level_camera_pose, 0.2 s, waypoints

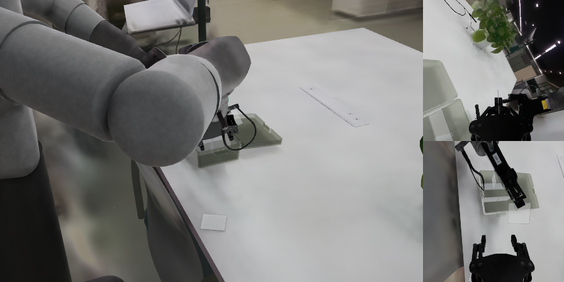R 9 487 831, 4 82 57, 94 -22 25, 57. L 32 471 925, 73 16 -66, -23 -86 -46, 1. Camera 613, 0 51 86, 100 0 0
R502622458504582557594478525057 L508618481573516434477414454001

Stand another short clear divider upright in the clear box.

R497626454507582556596479519058 L508618484569520431472419448000
